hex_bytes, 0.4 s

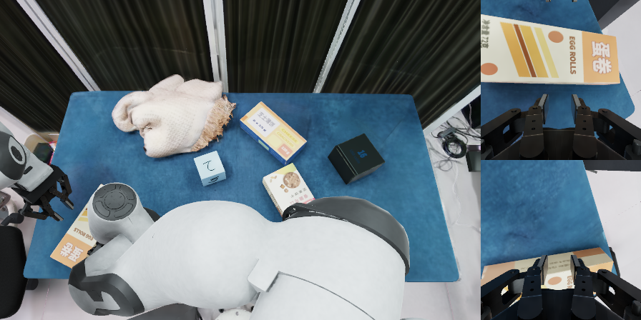R -335 794 94, -38 92 -8, -45 -26 -86, 30. L -476 793 168, 17 92 -36, -44 -26 -86, 30. Camera 874, 0 93 37, 100 0 0

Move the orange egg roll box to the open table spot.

7C57AF960800800800A5482D7AE9518027FE809A5D
